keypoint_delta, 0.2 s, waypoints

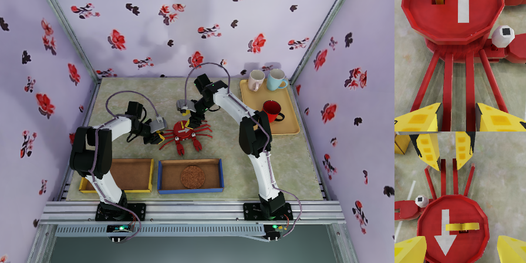R -41 834 560, -65 75 -14, -22 0 98, 61. L -158 901 512, 63 76 17, 25 1 -97, 28. Camera 949, 1 86 51, 100 -1 0

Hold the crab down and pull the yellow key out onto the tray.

R495512496502498493499500501 L497504496489508501496509482
